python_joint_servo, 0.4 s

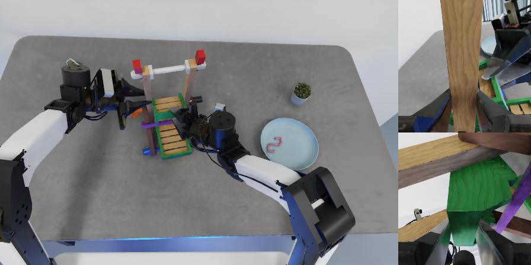R joints 32 107 58 37 -18 95, 432 19 163, 63 75 -22, -27 -6 -96, 24. L joints -7 108 78 0 62 41, 454 93 204, 28 -93 -25, -95 -24 -19, 24. Camera 3 -1 842, 48 -7 -88, -1 -100 8
right.servo_j([0.553, 1.860, 1.016, 0.643, -0.320, 1.654])
right.gripper.move(0.024)
left.servo_j([-0.130, 1.883, 1.354, -0.005, 1.086, 0.714])
left.gripper.move(0.024)

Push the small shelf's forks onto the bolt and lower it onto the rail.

right.servo_j([0.560, 1.920, 0.932, 0.904, -0.303, 1.614])
right.gripper.move(0.000)
left.servo_j([-0.135, 1.883, 1.353, -0.007, 1.089, 0.718])
left.gripper.move(0.000)
